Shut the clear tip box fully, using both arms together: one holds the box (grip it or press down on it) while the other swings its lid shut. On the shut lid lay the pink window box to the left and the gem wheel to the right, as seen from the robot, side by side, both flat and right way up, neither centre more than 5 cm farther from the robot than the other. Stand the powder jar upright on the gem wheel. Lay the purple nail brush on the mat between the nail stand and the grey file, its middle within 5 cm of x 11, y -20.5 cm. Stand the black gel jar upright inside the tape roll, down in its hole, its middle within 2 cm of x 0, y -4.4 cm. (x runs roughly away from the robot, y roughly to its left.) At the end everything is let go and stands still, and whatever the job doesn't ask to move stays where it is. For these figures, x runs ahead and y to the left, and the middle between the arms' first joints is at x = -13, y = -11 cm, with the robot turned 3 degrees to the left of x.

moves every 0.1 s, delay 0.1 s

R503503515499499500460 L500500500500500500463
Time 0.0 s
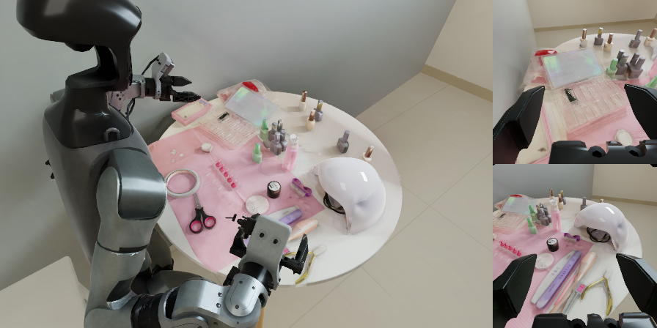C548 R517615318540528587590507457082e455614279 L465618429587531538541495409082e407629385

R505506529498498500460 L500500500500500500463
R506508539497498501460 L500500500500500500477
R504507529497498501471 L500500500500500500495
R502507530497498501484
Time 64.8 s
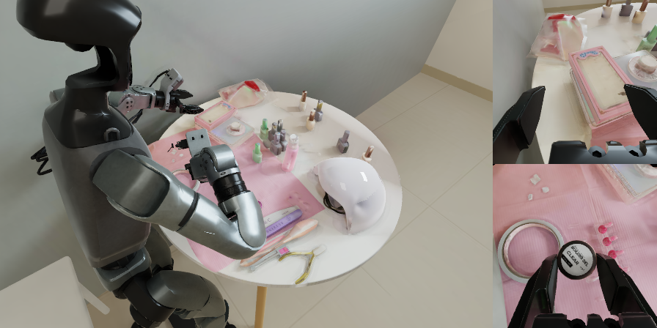C548 R471643375481576562595499530036e500611313 L463636439579542544549499413081e399626385

R473510498498492500500
R481512499498494499500e500499509
R485514499498495499500e502498506
R484514499499496501500
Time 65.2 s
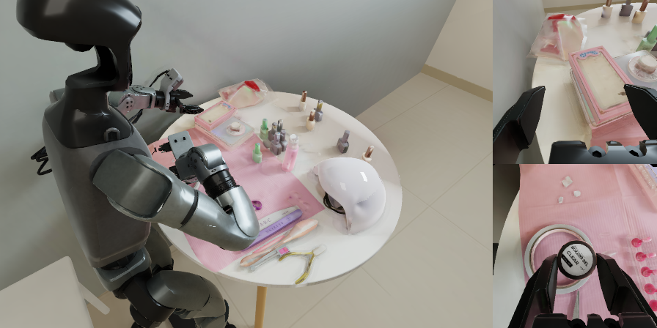C548 R462646375475577559592499539036e497614317 L463636439579542544549499413081e399626385

R486513498499497501500
R487510499499497501500
R489508498498497501500
R492506498
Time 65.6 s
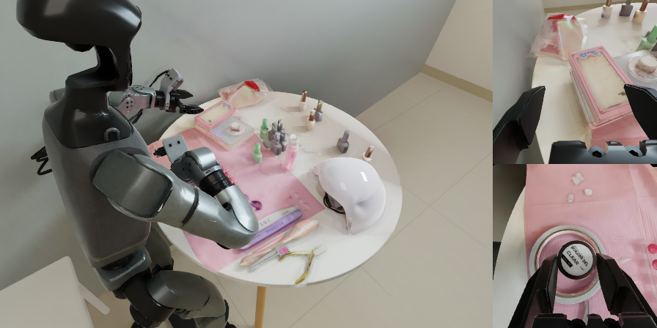C548 R458649376474577558591499542036e497614319 L463636439579542544549499413081e399626385

R495507498
R496508498
R496508498
R497509497
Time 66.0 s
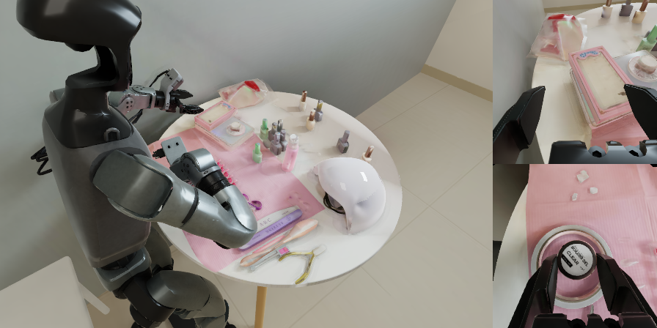C548 R457651376473577558590499543036e497615319 L463636439579542544549499413081e399626385

R497507497
R497505497
R496503497
R497503497
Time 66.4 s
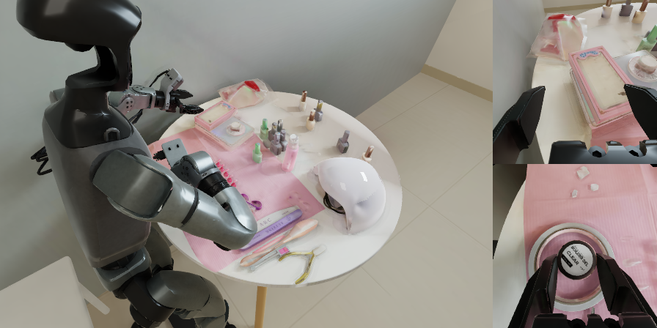C548 R457652376473577558590499543036e497615318 L463636439579542544549499413081e399626385

R497502497
R497501498
R498501498
R498501498
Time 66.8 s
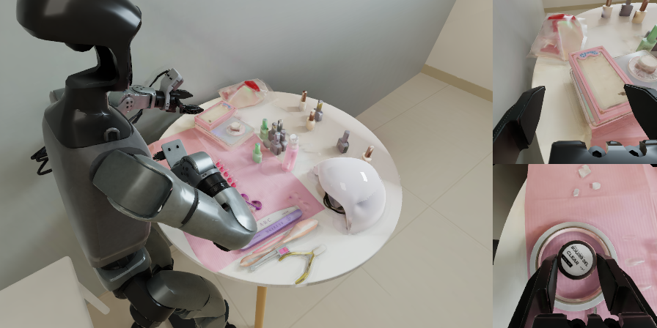C548 R457653375472577557590500543036e496615318 L463636439579542544549499413081e399626385

R498501498
R499501498
R499501498
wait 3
R500501499500500500516
R500501499500500500516
R500499502501500500510
R501497504
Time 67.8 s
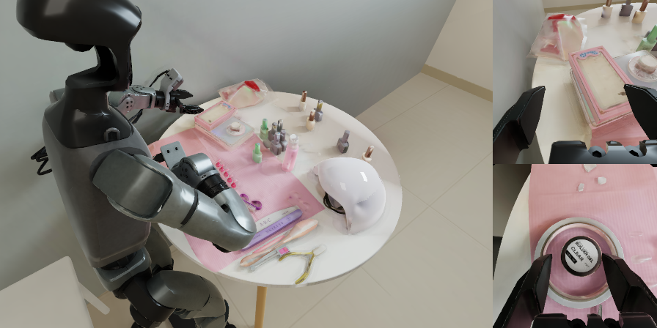C548 R456654374472578556590501544051e496615318 L463636439579542544549499413081e399626385

R502498503
R502498503
R501498503
R501490502
R501481501
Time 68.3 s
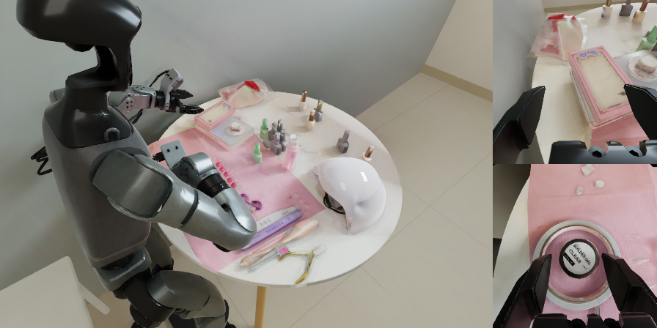C548 R457653375472577557590500544051e496615318 L463636439579542544549499413081e399626385

R502474497500501501500
R504472495501502502500
R512474492502503503500
R520477490504504503500e518481480
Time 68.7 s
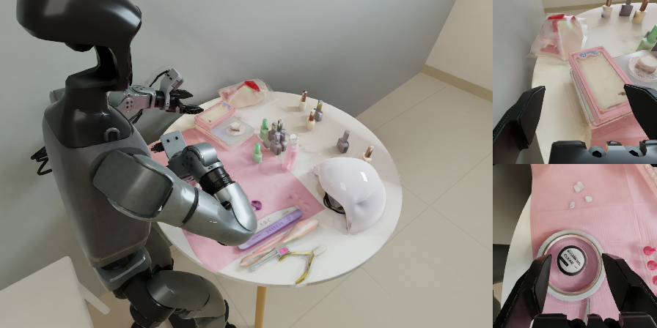C548 R458644375473576559591500541051e497614319 L463636439579542544549499413081e399626385

R523481489504505502500e517480472
R517484492505504504500
R512487494504503504500
R510492497503502502500
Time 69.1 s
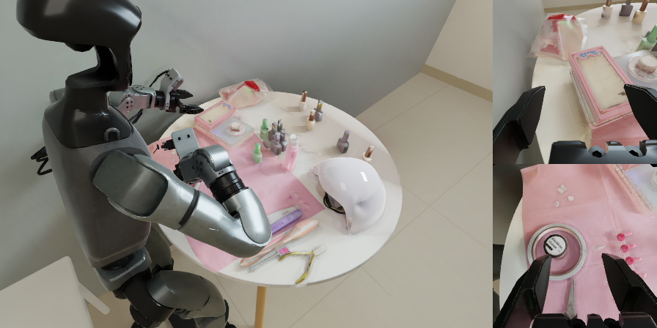C548 R466638371475573564593500536051e502608311 L463636439579542544549499413081e399626385

R509492499503502501500
R509494498502502501500
R510495497502503500500
R509496498
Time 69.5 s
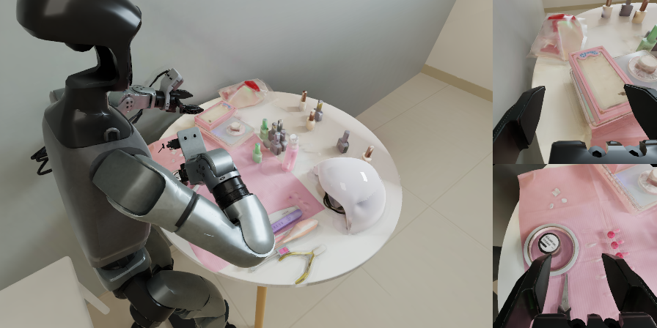C548 R470636370476571567594500534051e503606306 L463636439579542544549499413081e399626385

R508496498501502501500
R508497499
R507497498501502501500
R508497498
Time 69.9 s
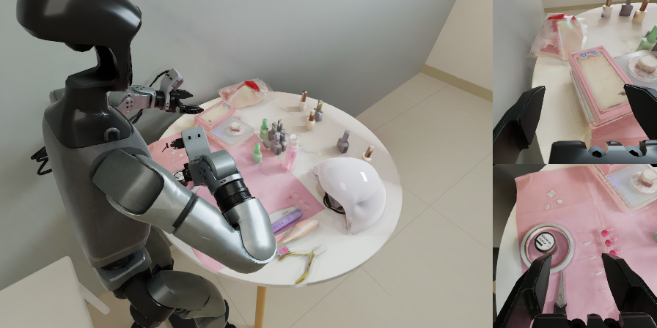C548 R472634370476569568595501532051e503604303 L463636439579542544549499413081e399626385

R506498499
R504499500
R502500500
R502500500
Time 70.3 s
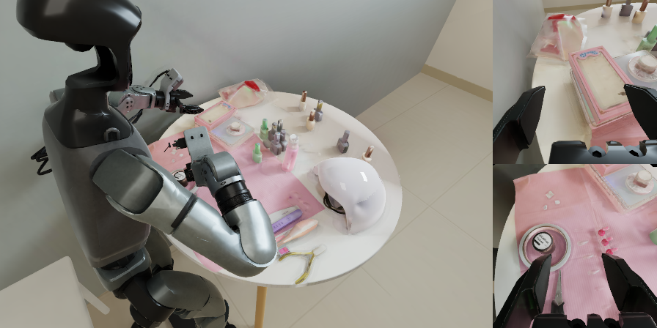C548 R473634369477569569595501532051e503603301 L463636439579542544549499413081e399626385

R502501500
R502501499
R502501499
hold
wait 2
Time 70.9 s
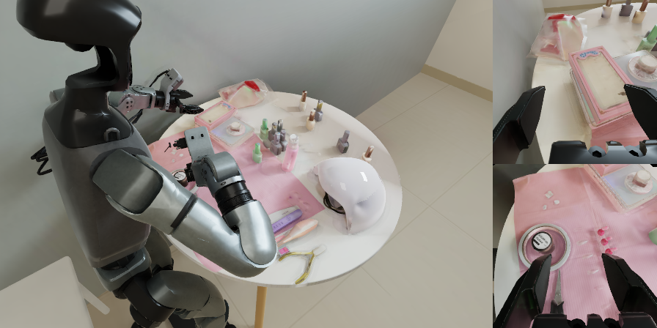C548 R473634369477569569595501531051e503603301 L463636439579542544549499413081e399626385

hold
hold
hold
hold
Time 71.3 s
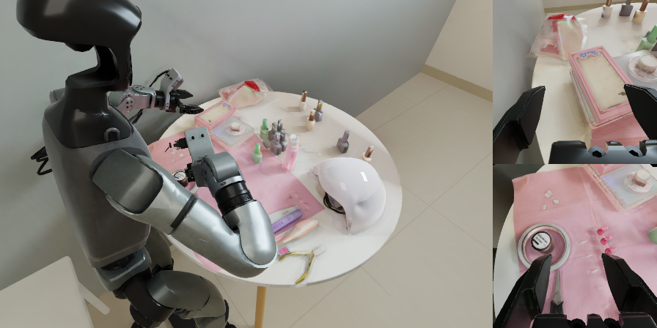C548 R474634369477569569595501531051e503603301 L463636439579542544549499413081e399626385

hold
hold
hold
hold
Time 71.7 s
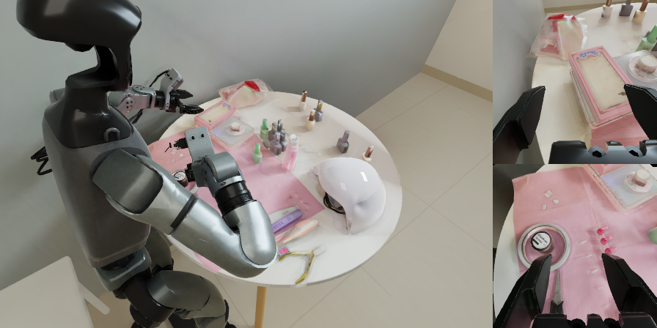C548 R474634369477569569595501531051e503603301 L463636439579542544549499413081e399626385

hold
hold
hold
hold
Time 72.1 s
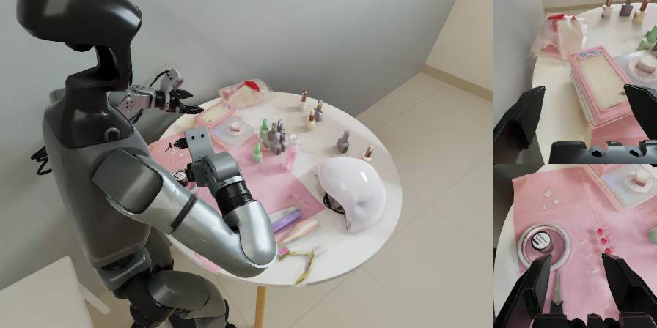C548 R474634369477569569595501531051e503603301 L463636439579542544549499413081e399626385

done
